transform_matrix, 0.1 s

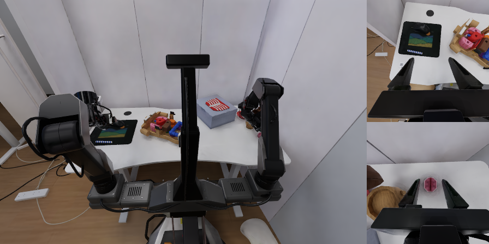R 346 -491 57, -3 -74 -68, -100 4 0, 53. L 235 381 224, 75 11 -66, 15 -99 1, 81. Camera -367 25 673, 79 -2 -61, -3 -100 0
right matrix: -0.024 -0.999 -0.027 0.346 -0.676 0.036 -0.736 -0.491 0.737 0.000 -0.676 0.057; gripper: 0.053
left matrix: 0.647 0.151 0.747 0.235 0.104 -0.988 0.111 0.381 0.755 0.006 -0.656 0.224; gripper: 0.081

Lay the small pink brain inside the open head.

right matrix: -0.052 -0.998 -0.045 0.347 -0.670 0.068 -0.739 -0.492 0.741 -0.008 -0.672 0.049; gripper: 0.054
left matrix: 0.647 0.151 0.747 0.235 0.104 -0.988 0.110 0.381 0.755 0.006 -0.656 0.224; gripper: 0.082
